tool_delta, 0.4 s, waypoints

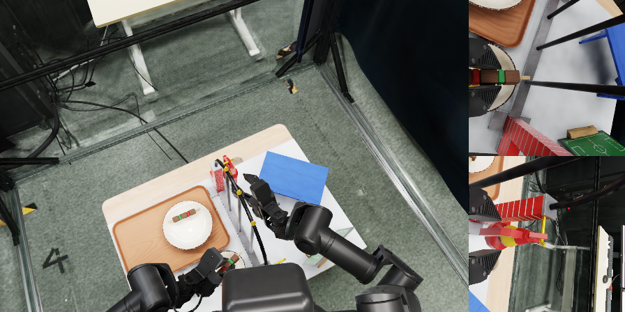R -4 1190 482, -49 51 71, 82 0 57, 40. L -48 1248 215, 41 82 41, 71 0 -71, 22. Camera 1359, -2 90 44, 100 2 0

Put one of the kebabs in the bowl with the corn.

R501500500500500500501 L496517505500500500478
